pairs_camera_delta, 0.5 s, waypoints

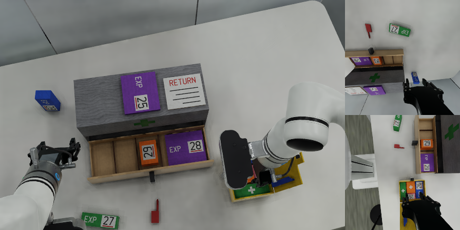R 178 117 821, -2 34 94, -16 -93 33, 46. L -234 64 769, -12 -27 95, -99 11 -10, 53. Camera 900, 0 -33 -94

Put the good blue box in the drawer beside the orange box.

R: position x=+0 y=+0 z=+0 grip=-1 | L: position x=-70 y=-68 z=+130 rotation rx=+24.2 ry=+3.0 rz=+5.5 grip=+1
